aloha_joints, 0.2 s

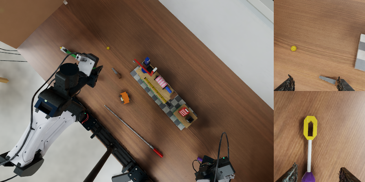R joints -18 94 48 -26 21 46, 294 -402 48, 17 -43 -89, -92 -40 2, 38. L joints 15 38 42 -42 1 0, 236 309 228, 76 20 -62, 26 -97 0, 39. Camera 236 56 911, 7 8 -99, 72 -69 -1
[0.258, 0.659, 0.729, -0.732, 0.017, 0.008, 0.42, -0.309, 1.647, 0.842, -0.446, 0.366, 0.797, 0.41]

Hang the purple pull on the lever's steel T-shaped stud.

[0.258, 0.659, 0.729, -0.732, 0.017, 0.008, 0.43, -0.314, 1.623, 0.874, -0.439, 0.376, 0.807, 0.42]
